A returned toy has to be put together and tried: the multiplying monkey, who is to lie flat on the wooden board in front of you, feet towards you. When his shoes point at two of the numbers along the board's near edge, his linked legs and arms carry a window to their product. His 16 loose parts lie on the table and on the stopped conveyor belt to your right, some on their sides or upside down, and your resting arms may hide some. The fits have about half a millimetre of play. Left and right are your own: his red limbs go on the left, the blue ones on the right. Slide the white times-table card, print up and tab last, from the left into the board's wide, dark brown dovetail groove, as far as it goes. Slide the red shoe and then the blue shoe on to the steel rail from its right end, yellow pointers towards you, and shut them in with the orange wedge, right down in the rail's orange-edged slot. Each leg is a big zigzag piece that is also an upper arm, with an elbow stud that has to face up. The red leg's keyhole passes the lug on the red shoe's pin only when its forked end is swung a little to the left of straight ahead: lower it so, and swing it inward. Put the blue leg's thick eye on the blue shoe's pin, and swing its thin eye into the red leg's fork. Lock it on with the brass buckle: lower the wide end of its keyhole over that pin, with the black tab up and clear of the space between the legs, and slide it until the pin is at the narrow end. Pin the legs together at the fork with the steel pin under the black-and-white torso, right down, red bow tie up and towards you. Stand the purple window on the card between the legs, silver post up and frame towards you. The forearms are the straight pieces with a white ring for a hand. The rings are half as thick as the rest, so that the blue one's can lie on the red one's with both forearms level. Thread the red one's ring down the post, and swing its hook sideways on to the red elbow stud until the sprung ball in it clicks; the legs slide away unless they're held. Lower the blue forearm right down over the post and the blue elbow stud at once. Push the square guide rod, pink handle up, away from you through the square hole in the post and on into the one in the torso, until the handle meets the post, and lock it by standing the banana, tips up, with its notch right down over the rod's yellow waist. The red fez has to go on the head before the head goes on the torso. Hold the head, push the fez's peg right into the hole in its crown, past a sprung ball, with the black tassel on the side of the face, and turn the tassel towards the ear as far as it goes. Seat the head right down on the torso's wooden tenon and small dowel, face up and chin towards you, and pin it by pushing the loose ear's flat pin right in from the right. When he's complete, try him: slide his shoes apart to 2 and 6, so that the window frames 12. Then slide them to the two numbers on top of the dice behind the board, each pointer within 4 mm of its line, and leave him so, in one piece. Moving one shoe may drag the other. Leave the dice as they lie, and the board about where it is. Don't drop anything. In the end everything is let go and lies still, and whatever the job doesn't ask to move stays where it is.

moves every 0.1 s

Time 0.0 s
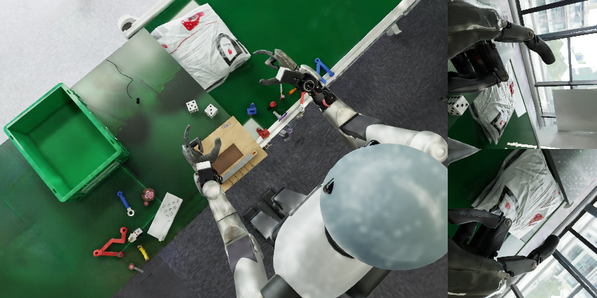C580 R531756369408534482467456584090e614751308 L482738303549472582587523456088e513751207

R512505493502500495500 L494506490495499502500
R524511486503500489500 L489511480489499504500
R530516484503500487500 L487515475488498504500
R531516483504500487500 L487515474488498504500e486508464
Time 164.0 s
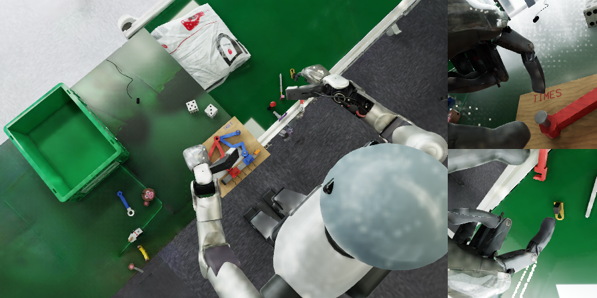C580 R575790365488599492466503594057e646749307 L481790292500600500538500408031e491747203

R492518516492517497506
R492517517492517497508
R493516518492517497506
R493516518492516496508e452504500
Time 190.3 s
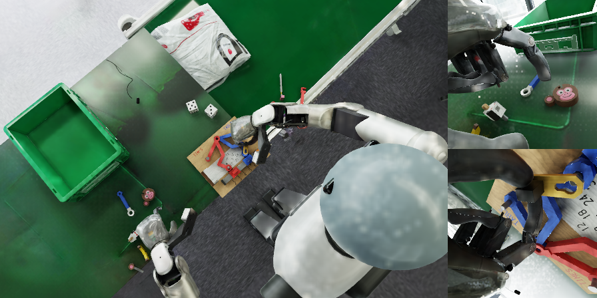C580 R519793306508599488402506481011e601742318 L446772236501597524565517426055e488741149

R500502500
Re499497504
hold
R500500503
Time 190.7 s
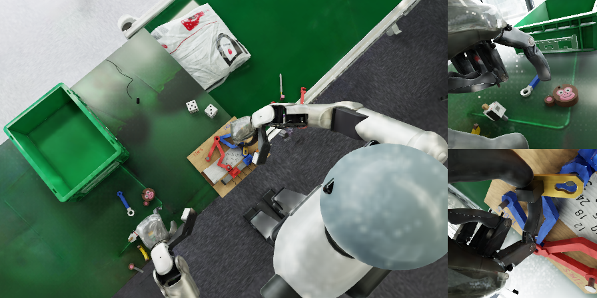C580 R519793305508599488402506481011e600742319 L446772236501597524565517426056e488741149

R500501502
hold
hold
hold
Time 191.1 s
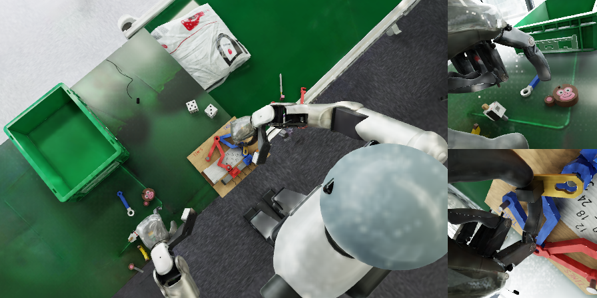C580 R519793306509599488402506481011e600742319 L446772236501597524565517426056e488741149

hold
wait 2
R501503501500501501493
R501506501499502501493
R502506500
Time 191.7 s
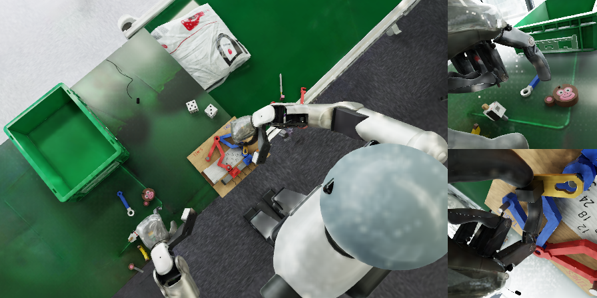C580 R519795306507599488402505482011e601742319 L446772236501597524565517426056e488741149

R501502499
hold
R500502499
R500504499
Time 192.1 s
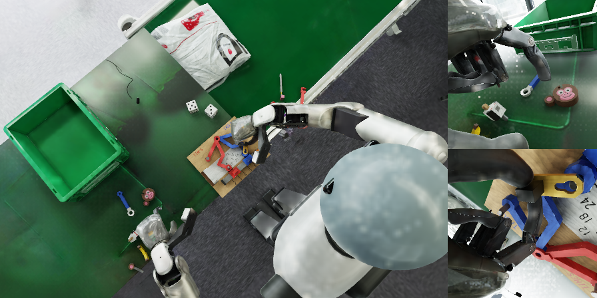C580 R520795307507599488402505483011e601742318 L446772236501597524565517426056e488741149

R500505498
R500505497
R501506497
R501507497e499497503
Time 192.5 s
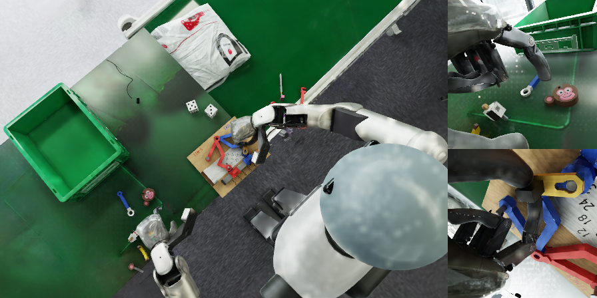C580 R519797306507599487402505483011e600742318 L446772236501597524565517426056e488741149

R501505498e499497504
hold
hold
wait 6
R501501500500500500517
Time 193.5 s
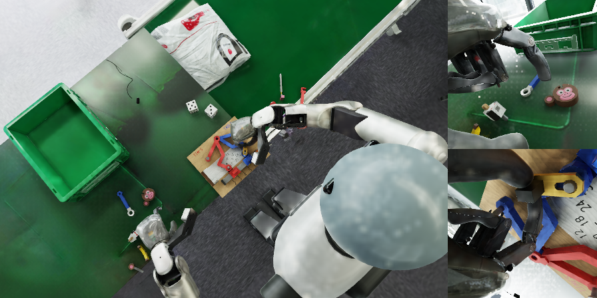C580 R519797306507599487402505483011e600742319 L446772236501597524565517426056e488741149

R501501500500500500517
R501501500500500500508
hold
hold
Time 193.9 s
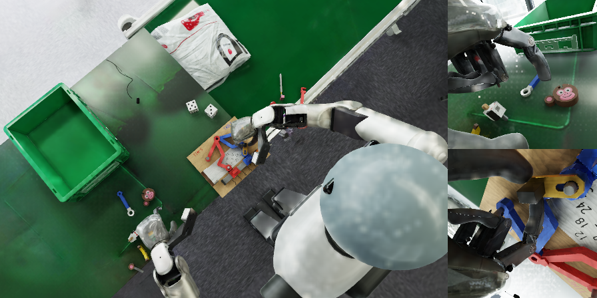C580 R519798306507599487402505482016e600742319 L446772236501597524565517426056e488741149

hold
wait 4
R499485501
R498469502
R494458506503499504500
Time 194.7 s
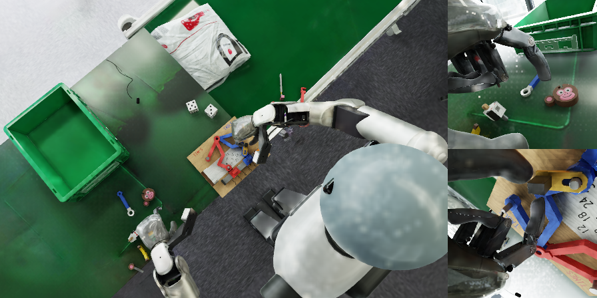C580 R520791306508599488402506482018e602741321 L446772236501597524565517426056e488741149

R492456510506498505500
R492474512508498506486
R491491513509497507486
R495507507506498504490
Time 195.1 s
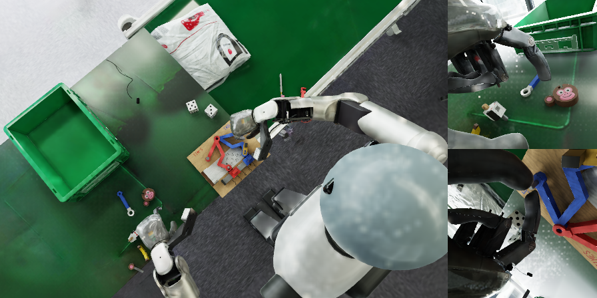C580 R518784311502600499402502480002e602738325 L446772236501597524565517426056e488741149

R496512503502499503500
R497512499
R497509497
R497507497501500501500
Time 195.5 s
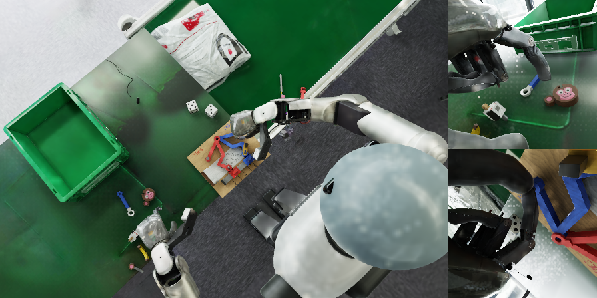C580 R518790312502600501402502479000e602739324 L446772236501597524565517426056e488741149

R497505497
R496504497
R496503498
R496503498
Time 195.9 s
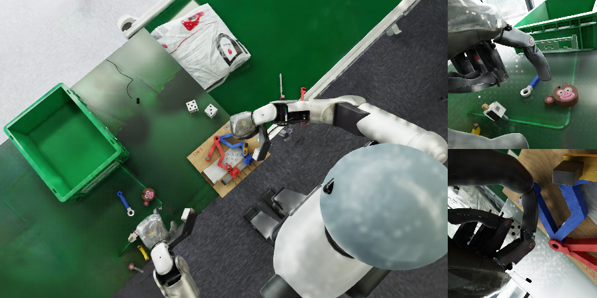C580 R518793312502600501402502480000e602740323 L446772236501597524565517426056e488741149

R496503497
R496501497
R497498497
R497497497
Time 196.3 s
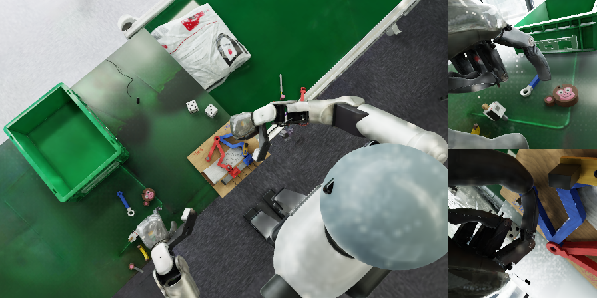C580 R518794312502600501402502480000e601740322 L446772236501597524565517426056e488741149

R497497497
R497497498
R496496498
R497497498
R498498499
R499499500
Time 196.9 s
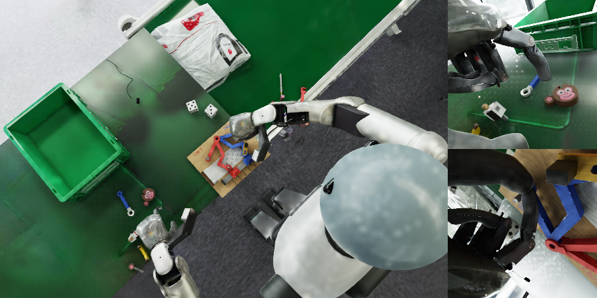C580 R517794311501600501402501479000e601740322 L446772236501597524565517426056e488741149

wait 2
R500506499
R501512498
R503514497500499500500
R503510497
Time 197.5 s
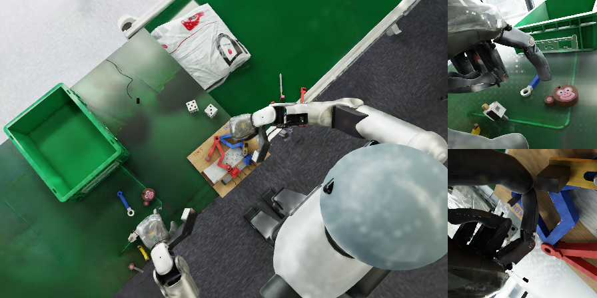C580 R517797311499600501402500479000e601741321 L446772236501597524565517426056e488741149

R502506495
R500503493
R500502494
R500502494
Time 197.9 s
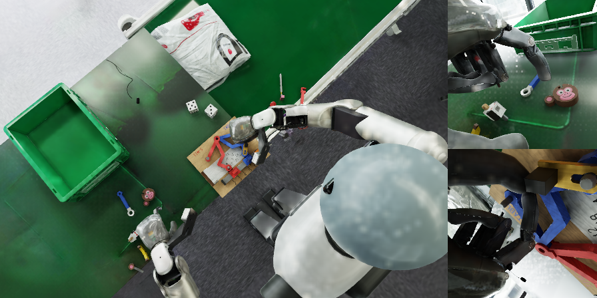C580 R517798309499600501402500479000e601741320 L446772236501597524565517426056e488741149

R501502494
R501501493
R501502493
R500502495
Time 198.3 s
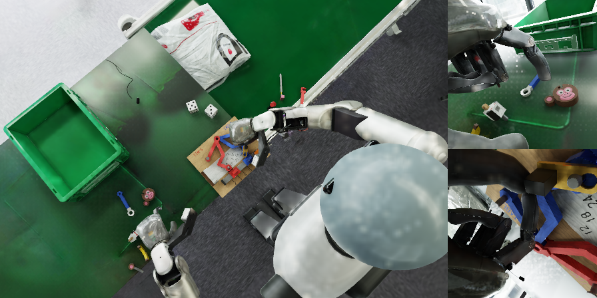C580 R517798307499600501402500479000e601742319 L446772236501597524565517426056e488741149

R501502498
hold
hold
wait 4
R502490504 L494502496501493496500
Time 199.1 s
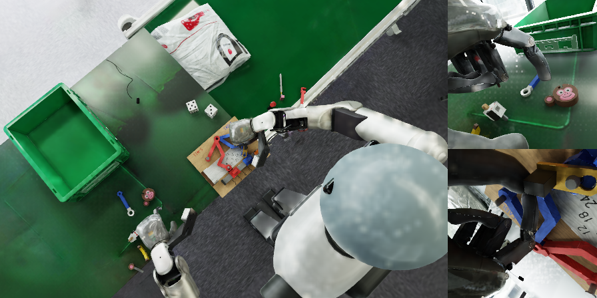C580 R517798306500600501402500478000e601742319 L445772236502597524567517428056e489742149

R502478509 L489505493502486493500
R509473517500505502500 L488507492502484493500
R517475522500510503500 L490507493501486493500
R520485518499510502500 L493505495501490494500
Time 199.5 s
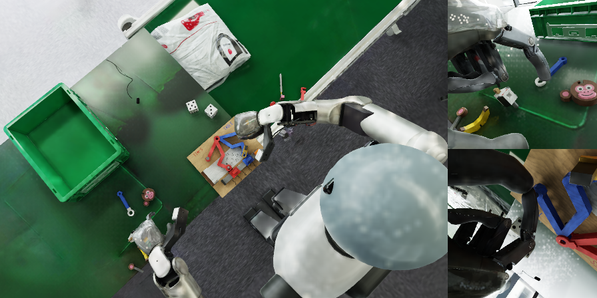C580 R522788312498600500401498487000e609742323 L441775233506596527581511443056e493745151

R523492518499511502500 L492504496502490495500
R527495521499513503500 L490504495502487494500
R525498519499511502500 L492503496501489495500
R525498518498511502514 L492503496502490495500
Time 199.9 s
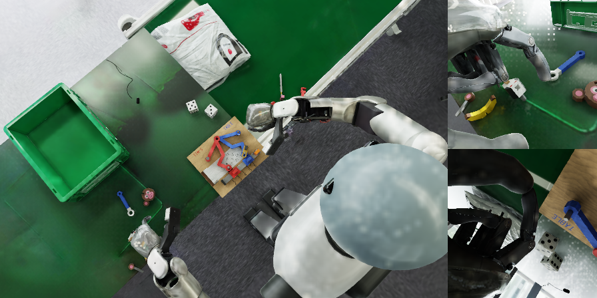C580 R531786319494600499400494503001e621743324 L437776230509595530590505457056e496747154

R527495521498514503507 L490504495502488494500
R525498519499512502500 L491504496501489495500
R526498517499511502506 L491503497502489495505e510509518
R528495520499513503507 L490504495502488494505e512511522
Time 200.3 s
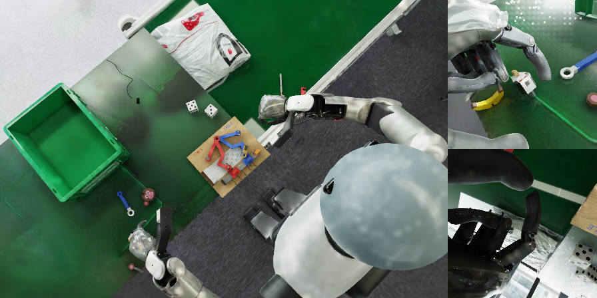C580 R541783327490599498403490521006e633744322 L433778228511594533596499472057e499750159

R525497518499511502500 L492504497502490495500
R525498517498511502510 L491503497502489495505
R527496520498514503510 L490504495502487494505
R525497518499512502505 L492503497502490495500e509507525
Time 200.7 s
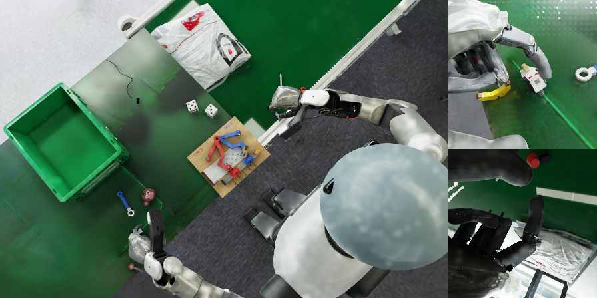C580 R551782334485599498409487538014e644743320 L429780225512592536599492488059e502752166

R525497517499511502512 L492503497502490495505e510507530
R527495520499513503512 L490503497503487494505
R525497517499511502507 L491503497502489495500
R525498516499511501518 L492503497502490495505
